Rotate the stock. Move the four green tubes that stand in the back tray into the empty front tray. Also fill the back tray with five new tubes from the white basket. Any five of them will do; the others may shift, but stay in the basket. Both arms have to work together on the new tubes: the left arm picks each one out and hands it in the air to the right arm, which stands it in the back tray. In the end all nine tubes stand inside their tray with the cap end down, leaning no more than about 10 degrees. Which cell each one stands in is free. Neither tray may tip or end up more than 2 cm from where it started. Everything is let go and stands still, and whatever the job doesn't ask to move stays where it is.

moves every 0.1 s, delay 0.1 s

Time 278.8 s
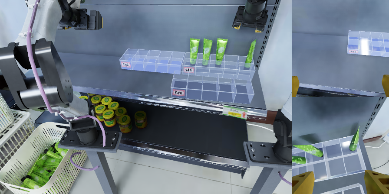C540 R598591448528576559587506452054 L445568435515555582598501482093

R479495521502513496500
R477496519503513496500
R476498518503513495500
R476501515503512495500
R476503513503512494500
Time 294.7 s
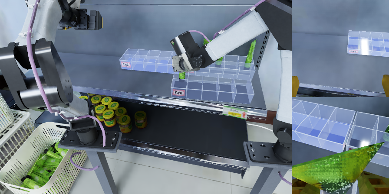C540 R535621440499551586600498502037 L445568435515555582598501482093

R499516501
R499516500
R499514501
R498511501
R499508501
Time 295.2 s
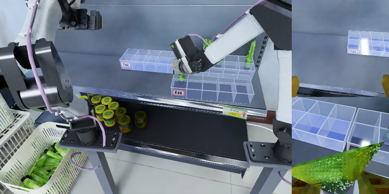C540 R535624441499551586600498502037 L445568435515555582598501482093

R499508500
R499508500
R499508500
R500507500
R500504500
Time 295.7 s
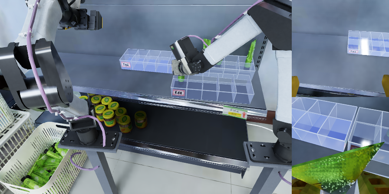C540 R534626441499551586600498503037 L445568435515555582598501482093

hold
hold
hold
R501500500500501500519
R501500500500501500519
R501500500500501500517
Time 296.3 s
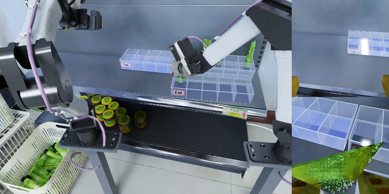C540 R534626441499551586600498503046 L445568435515555582598501482093

hold
hold
hold
R500490499502500501500
R500480498503500503500
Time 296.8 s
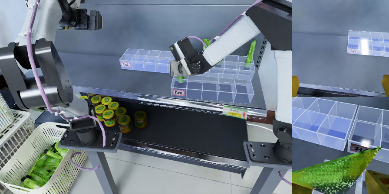C540 R534626441499551586600498502055 L445568435515555582598501482093

R500472491504500504500
R501465484505500505500
R502466475503500503500
R504474469500501501500
R506484473498502499500
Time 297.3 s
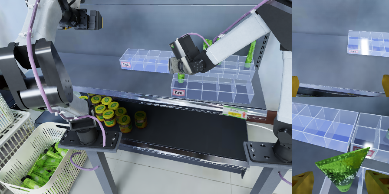C540 R532619436496547588600502503055 L445568435515555582598501482093

R508491479496504497500
R510486491497505499500
R509478500498506501500
R506468507501506504500
R503462511502506505500
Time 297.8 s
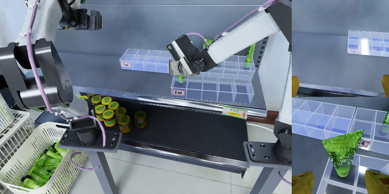C540 R532617431500550587600501500055 L445568435515555582598501482093

R505467510502506504500
R508471510501506503500
R511476510500506502500
R512478511500506502500
R513480513499506502500
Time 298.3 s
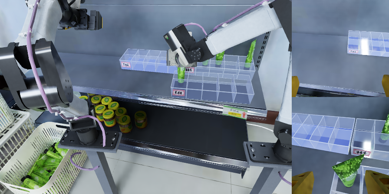C540 R531610435501548588600507495055 L445568435515555582598501482093

R513483514498507501500
R515486517497508500500
R517492519495509500500
R523501522492511498500
R528507523490513497500
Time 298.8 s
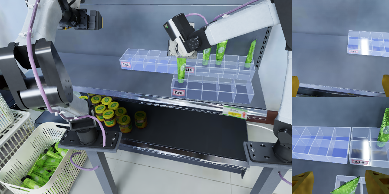C540 R534604441507548587598511486055 L445568435515555582598501482093

R532509524488515496500
R535510523487515496500
R538510521487516496500
R541511518487516497500
R542512516487517497500
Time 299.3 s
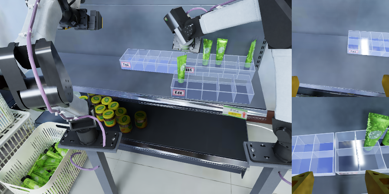C540 R543607453522557579594508467055 L445568435515555582598501482093

R542512513486516497500
R533510506489512497500
R530511503490509497500
R526511502490508497500
R524510505491507497500
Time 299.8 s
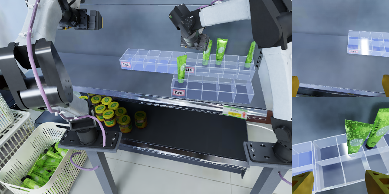C540 R555611460536563568587503451055 L445568435515555582598501482093

R524509505492506498500
R521508502493505498500
R517507502494503498500
R513506502495502499500
R512506502495502499500
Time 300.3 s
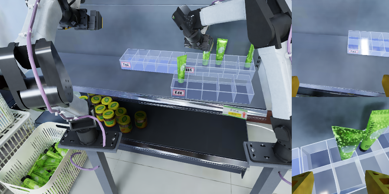C540 R560614463540565564584501446055 L445568435515555582598501482093

R513506503495501499500
R512506504495501499500
R511504502496501499500
R508502501496500500500
R506500500496500500500
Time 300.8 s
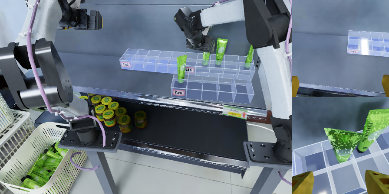C540 R562616464542566563583500444055 L445568435515555582598501482093

R505500500496500500500
R505500500496500500500
R505501499496499500500
R506502498496499499500
R504502497496499499500
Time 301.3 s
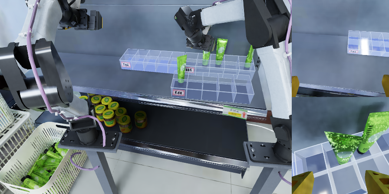C540 R563615465542566562583500444055 L445568435515555582598501482093

R502501497497499499500
hold
hold
hold
hold
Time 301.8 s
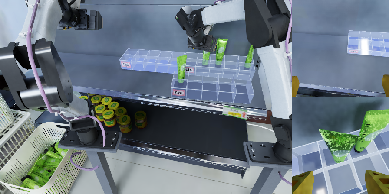C540 R564616464542568560583497445055 L445568435515555582598501482093

hold
R505507509
R510514516
R513519521
R509515519
R504510518504500502500
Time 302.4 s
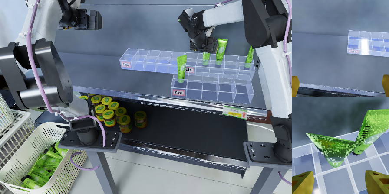C540 R568621466544569558583494444055 L445568435515555582598501482093

R500506518505499502500
R500506518505499502500
R502507517504499502500
R502506515504500502500
R501503515505500502500
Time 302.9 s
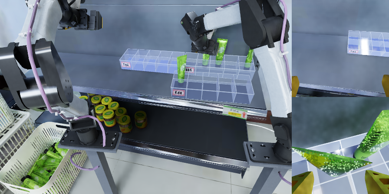C540 R570625470544569557583494445055 L445568435515555582598501482093

R500503514505500502500
R500503514505500502500
R501503513504500502500
R500501511504500502500
R499499510504500502500
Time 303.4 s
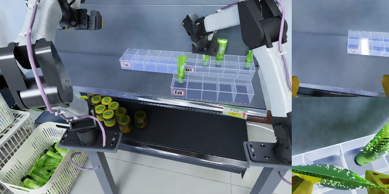C540 R571627472543569558583494445055 L445568435515555582598501482093

R497498509504500502500
R497498508504500502500
R498499507504500502500
R498499507504500502500
R498500506503500502500
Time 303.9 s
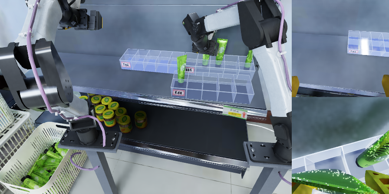C540 R571627473543569559583495445055 L445568435515555582598501482093

R499501503
R500502501
hold
hold
R501502499
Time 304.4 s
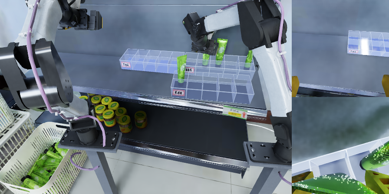C540 R571626475542568561583498445055 L445568435515555582598501482093

R501502498
R501502498
R501502498
R501502498
R501502498
R501502498500500500460
R501502499500500500460
R500500499500500500462
R500500498499500499463
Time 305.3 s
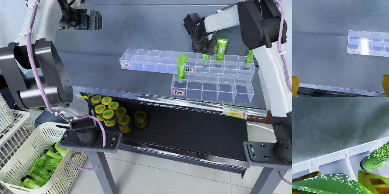C540 R571627475542567561583499445038 L445568435515555582598501482093

R500500498499500499463
R500496500
R500492501
R499481503
R499470505
R498457506
R499452504
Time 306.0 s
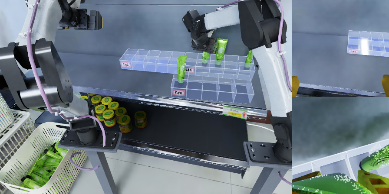C540 R570621476541567561583499445038 L445568435515555582598501482093

R501455500
R502459496
R500453491499498500490
R499446487501495501490
R494453482501491502490
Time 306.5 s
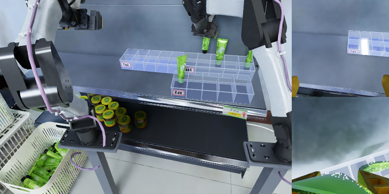C540 R569607477541567562584500445038 L445568435515555582598501482093

R489451479503488503490
R485453477505485503490
R481460477505484503490
R477469480505482503490
R473473482506481503490
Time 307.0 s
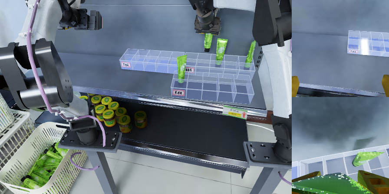C540 R568601469533570563590498456038 L445568435515555582598501482093

R472474482506480504490
R473471482508480504490
R473470483509480505490
R474471482509480504490
R473473482509480504490
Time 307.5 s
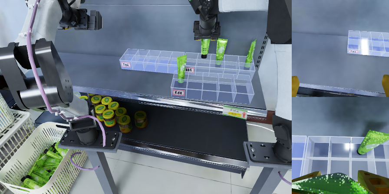C540 R562604459518573565597497476038 L445568435515555582598501482093

R474475482509480504490
R474477480510480504490
R475477480510479505490
R475478479510479505490
R474478481511479505490
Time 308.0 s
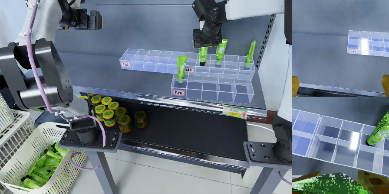C540 R558607448504574567600497497038 L445568435515555582598501482093

R477476488511484505490
R478475490511485505490
R480474492511487505490
R482476490510487505490
R483474493510489505490
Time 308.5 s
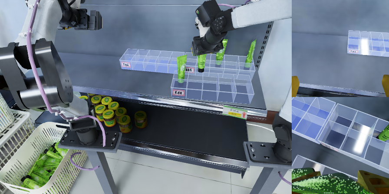C540 R554610441493574567599497514038 L445568435515555582598501482093

R484475496509491506490
R484476498509492505490
R485478498508493505490
R485479498508493505490
R485478498508493505490
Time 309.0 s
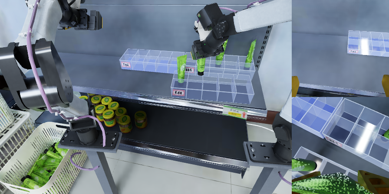C540 R553612438489574566598496520038 L445568435515555582598501482093

R486477499509494505490
R486474500509495505490
R487472502509495505490
R488472502508496505490
R488472503508496506490
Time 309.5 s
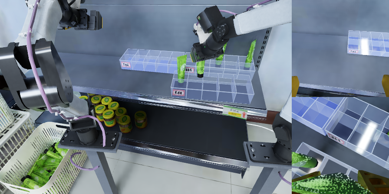C540 R552614437488574566597496523038 L445568435515555582598501482093

R489472503508497506490
R490475503508497505490
R492482503506498504490
R495491503503499502490
R498498502
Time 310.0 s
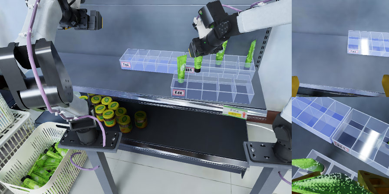C540 R550607437482568571597499526038 L445568435515555582598501482093

hold
hold
R498514501
R497527500
R497539499
R499542498497500498490
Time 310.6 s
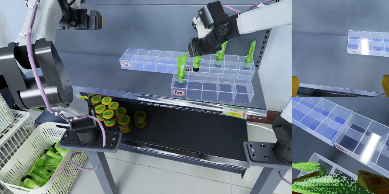C540 R548608438480566572596500526038 L445568435515555582598501482093

R500539500497501498490
R501534501
R501532500
R502531499
R502529499
